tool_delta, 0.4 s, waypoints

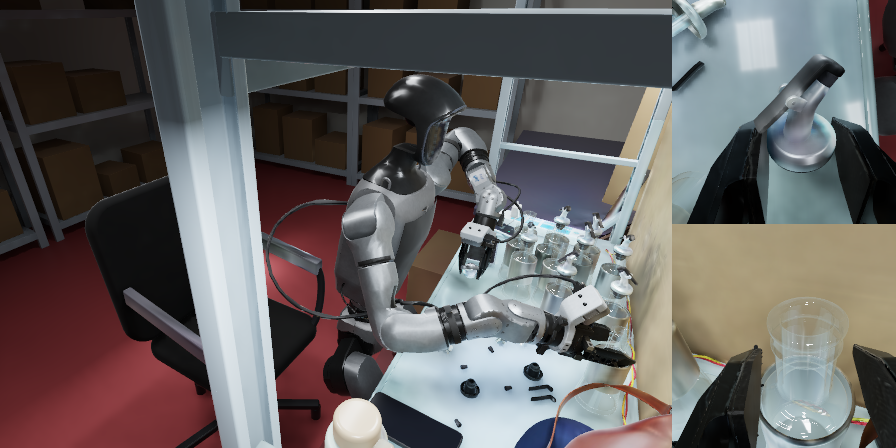R 456 486 502, 97 21 -14, -15 2 -99, 49. L 308 539 796, -26 88 -40, -82 2 58, 34. Camera 610, 0 46 89, 100 0 0

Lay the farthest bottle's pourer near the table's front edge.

R496494498503498498501 L470535537495493502466
